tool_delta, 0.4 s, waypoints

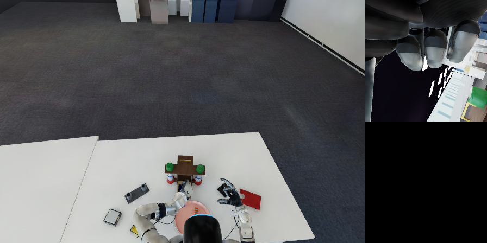R 195 867 381, -98 -5 18, -19 35 -92, 75, tips -23 -49 126, -21 -146 121, -1 -82 78, 13 -84 73, 29 -89 66. L 31 1070 462, -21 95 23, 73 -1 68, 27, tips 20 70 133, 19 110 132, 20 80 82, 32 83 75, 44 86 63. Camera 1125, 2 73 68, 100 -3 0

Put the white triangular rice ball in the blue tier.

R500500500500500500502t500500500i500501500m500500500 L504521490500500500505t500501500i500499500r500500500
